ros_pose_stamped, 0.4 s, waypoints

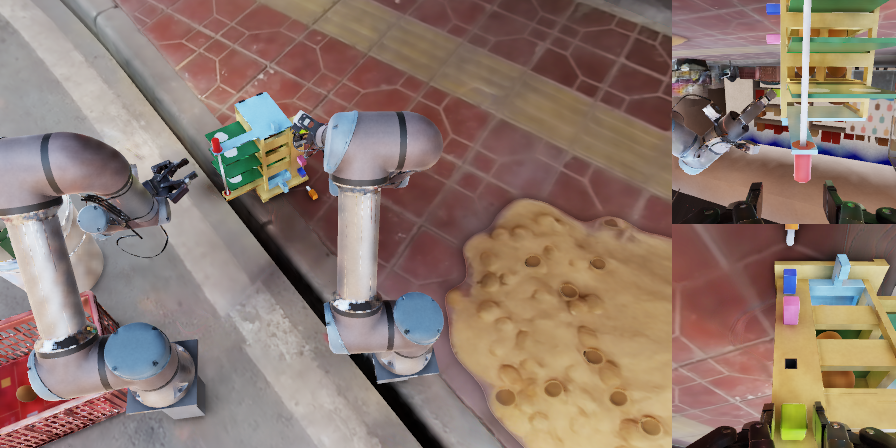R 699 -115 396, 68 33 -65, -43 90 0, 34. L 569 232 427, 43 -87 25, 90 45 0, 52. Camera -335 -2 1546, 51 -13 -85, -14 -99 6
right_pose: {position: {x: 0.6987, y: -0.1153, z: 0.3957}, orientation: {x: -0.202, y: 0.886, z: 0.094, w: 0.408}}
right_gripper: {position: 0.0339}
left_pose: {position: {x: 0.5690, y: 0.2318, z: 0.4271}, orientation: {x: 0.324, y: 0.521, z: -0.415, w: 0.672}}
left_gripper: {position: 0.0523}

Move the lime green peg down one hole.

right_pose: {position: {x: 0.7002, y: -0.1145, z: 0.3954}, orientation: {x: -0.202, y: 0.884, z: 0.093, w: 0.410}}
right_gripper: {position: 0.0000}
left_pose: {position: {x: 0.5691, y: 0.2318, z: 0.4271}, orientation: {x: 0.324, y: 0.521, z: -0.415, w: 0.672}}
left_gripper: {position: 0.0522}
